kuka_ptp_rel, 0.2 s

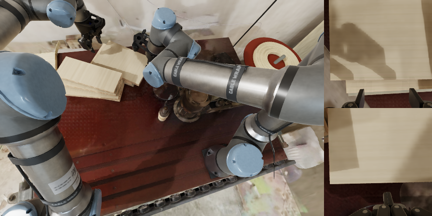R joints -52 -105 -111 -47 92 -16, 520 -123 92, 7 10 -99, 80 -60 0, 0. L joints -96 -130 -70 -74 84 120, 701 124 86, -7 -10 -99, -81 59 0, 66. Camera 83 -1 748, 30 -19 -93, -24 -96 12

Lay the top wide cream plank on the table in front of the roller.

R: PTP_REL {A1 0.04, A2 -0.93, A3 -0.57, A4 1.50, A5 0.00, A6 0.04}
L: PTP_REL {A1 0.03, A2 -0.51, A3 -0.80, A4 1.31, A5 0.00, A6 0.03}
L: GRIP(66.2)
